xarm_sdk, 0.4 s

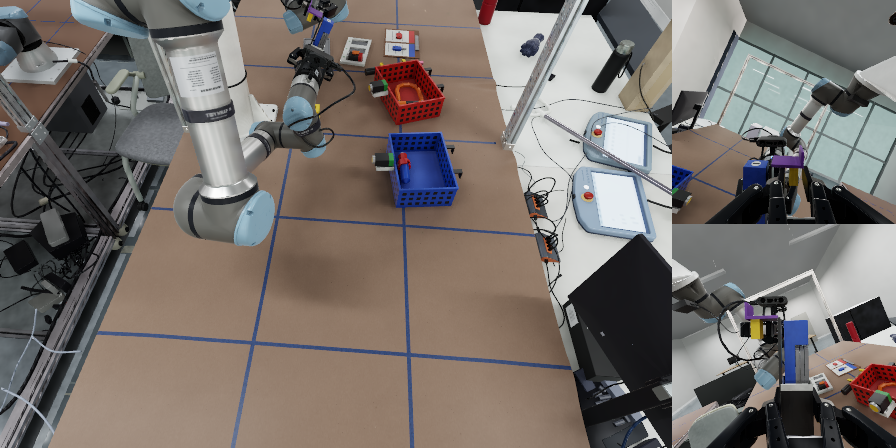R 291 -12 330, 5 100 -2, 92 -6 -39, 43. L 282 11 435, -7 -100 1, -91 7 41, 28. Camera 416 -1124 1014, -3 58 -82, 100 6 1
right.set_servo_cartesian([290.9, -11.5, 330.4, -93.5, -66.8, 0.1])
right.set_gripper_position(416)
left.set_servo_cartesian([281.8, 10.7, 434.7, 88.9, -66.0, -3.1])
left.set_gripper_position(271)

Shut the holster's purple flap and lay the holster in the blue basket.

right.set_servo_cartesian([290.5, -11.3, 330.3, -93.5, -66.8, 0.1])
right.set_gripper_position(31)
left.set_servo_cartesian([281.0, 5.4, 433.6, 88.9, -66.0, -3.0])
left.set_gripper_position(269)
